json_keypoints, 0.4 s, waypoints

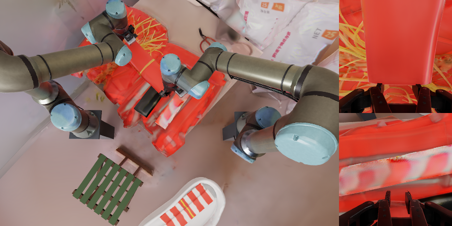R 154 -18 119, -1 -1 -100, -68 73 0, 30. L 434 239 114, 13 12 -98, -68 73 0, 55. Camera -171 -15 1084, 22 0 -98, 1 -100 0
{"right": {"points": [154.8, -17.2, 239.1, 171.0, -36.1, 119.1, 136.9, 0.2, 119.2]}, "left": {"points": [418.1, 224.4, 232.2, 407.9, 266.5, 114.1, 459.4, 211.6, 114.1]}}

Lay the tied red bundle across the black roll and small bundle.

{"right": {"points": [105.8, -81.2, 241.4, 124.6, -97.9, 121.4, 86.7, -65.6, 121.3]}, "left": {"points": [337.9, 183.9, 231.7, 323.1, 224.1, 113.4, 380.3, 175.3, 113.6]}}
